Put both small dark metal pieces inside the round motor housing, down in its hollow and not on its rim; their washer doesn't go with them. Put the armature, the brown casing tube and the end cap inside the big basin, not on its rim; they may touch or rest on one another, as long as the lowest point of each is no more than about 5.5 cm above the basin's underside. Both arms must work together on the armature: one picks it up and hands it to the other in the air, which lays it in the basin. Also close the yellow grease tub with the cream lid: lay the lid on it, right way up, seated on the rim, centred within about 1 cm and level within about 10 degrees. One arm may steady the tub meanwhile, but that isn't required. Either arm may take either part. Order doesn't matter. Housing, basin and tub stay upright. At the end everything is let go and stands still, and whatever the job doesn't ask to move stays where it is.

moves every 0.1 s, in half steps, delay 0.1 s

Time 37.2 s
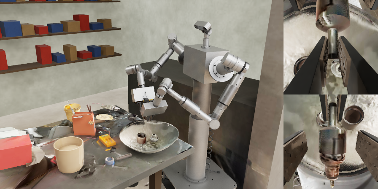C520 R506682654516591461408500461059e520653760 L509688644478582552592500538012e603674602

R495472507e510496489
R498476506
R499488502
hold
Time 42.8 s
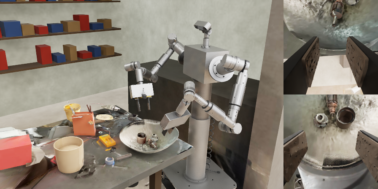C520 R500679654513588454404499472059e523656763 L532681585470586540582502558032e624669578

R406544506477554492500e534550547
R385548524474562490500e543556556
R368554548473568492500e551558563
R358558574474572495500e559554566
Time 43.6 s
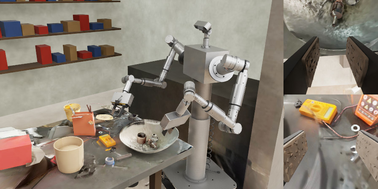C520 R446698682459565436422512562059e543675786 L532681585470586540582502558032e624669578

R421538629488546504500e552520544
R443524603492536505500e541514534
R470514564497520503500e525508520
R491504524499506502500e510502508
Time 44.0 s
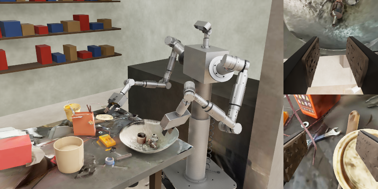C520 R433704704441560446441514579059e552678793 L532681585470586540582502558032e624669578

R498500506
hold
hold
hold
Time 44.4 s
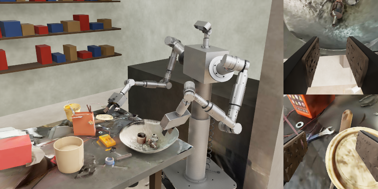C520 R432703705441559445441514580059e553679794 L532681585470586540582502558032e624669578

R501512498500500500481
R503524497500500500481
R503518499500500500493
R503518499
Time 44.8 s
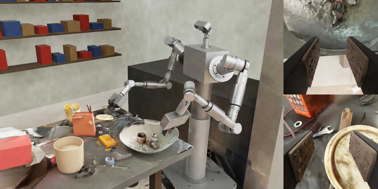C520 R432706705440559446442515580042e553679794 L532681585470586540582502558032e624669578

R503524499501500503500
R503518499
R501518498
R500522500
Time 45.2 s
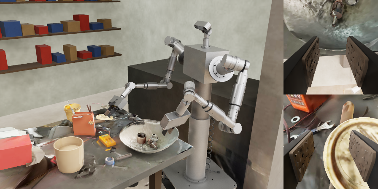C520 R432710704439558446442514580042e554679795 L532681585470586540582502558032e624669578

R502518501
R500512500
R500510500
R500506500
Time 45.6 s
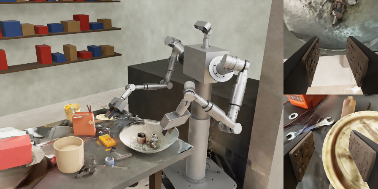C520 R433713704440558446441514580042e555679795 L532681585470586540582502558032e624669578

R500504500
R500502500500500500464
R500502500500500500465
R500500500500500500483
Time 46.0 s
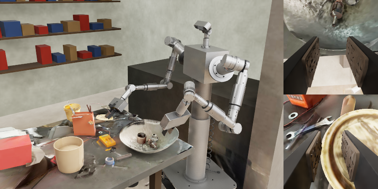C520 R433713704440558445441514580013e555679795 L532681585470586540582502558032e624669578

R500500500500500500494
R500500500500500500494
R500500500500500500494
R500488500
R500476500
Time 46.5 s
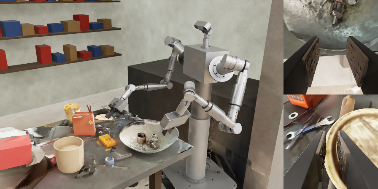C520 R433713704440558445441514580013e555679795 L532681585470586540582502558032e624669578

R500480500
R501480498
R501474498
R498480499
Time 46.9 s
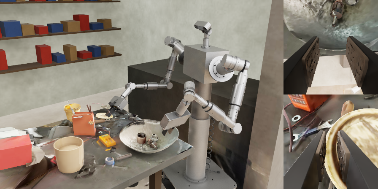C520 R433708704440558445441514580013e554679795 L532681585470586540582502558032e624669578

R498480499
R500474500
R500480500
R500492500
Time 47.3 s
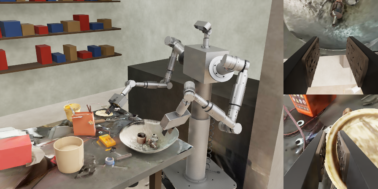C520 R433703704440558445441513580013e554679794 L532681585470586540582502558032e624669578

hold
hold
hold
R485494499503500499490e482498496
R445478499507498498490e434488489
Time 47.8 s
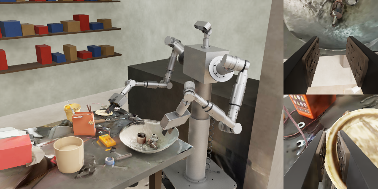C520 R433704703441559446441514580013e548677793 L532681585470586540582502558032e624669578

R399444497513496498490e378470479
R364406506516500497490e343448470
R361374507511502498490e341428463
R384372509507502498490e369424467
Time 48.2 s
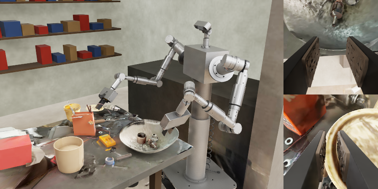C520 R409688704443566451441507580013e527670788 L532681585470586540582502558032e624669578

R428408506505502498490e416444478
R471458502e465474491
R494488500
hold
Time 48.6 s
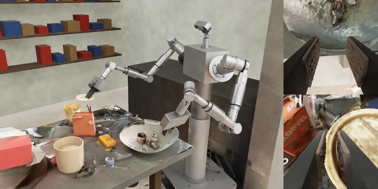C520 R398675705442567453442506581013e513661785 L532681585470586540582502558032e624669578

hold
hold
R492504499e496496499
R470512500503500499490e480484497
R445522499507500498490e462468493
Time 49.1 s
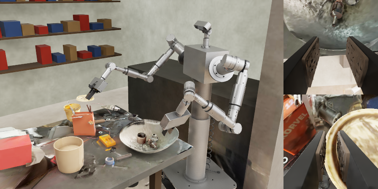C520 R398679705444569454442507581013e511659784 L532681585470586540582502558032e624669578

R427528501509500499490e450454490
R418526502509500499490e443444488
R420524505507500498490e441436487
R430520506507500498490e445434488
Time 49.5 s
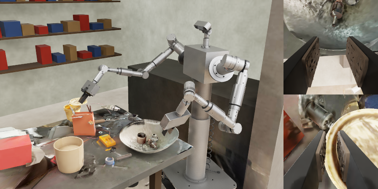C520 R381685705445572459442502581013e501649782 L532681585470586540582502558032e624669578

R444514507505500498490e454440492
R457508506505500498490e462448493
R475500504e479468494
R489498500e492486497
